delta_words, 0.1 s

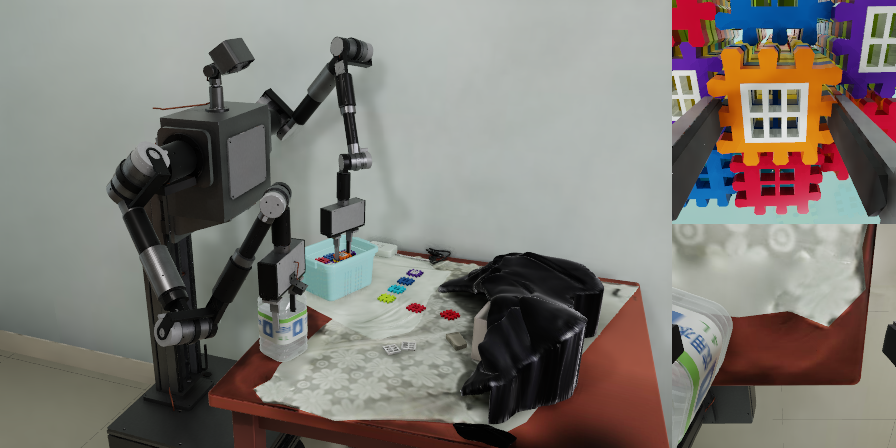R -117 702 1312, 1 100 1, -36 1 -93, 82. L 21 773 1852, -1 100 1, 71 0 71, 43. Camera 881, 0 34 94, 100 0 0

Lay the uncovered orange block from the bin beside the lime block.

R right 0 L right 1 up 18 near 2 tipaway 0 close 6
